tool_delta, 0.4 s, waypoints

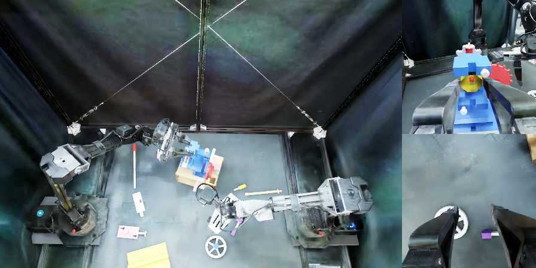R 84 1113 211, -35 93 8, 58 15 80, 40. L 0 979 433, 95 0 -30, -30 0 -95, 27. Camera 1231, 3 89 45, 100 -3 0

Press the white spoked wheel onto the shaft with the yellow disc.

R421435523487462485499 L500500500500500500489
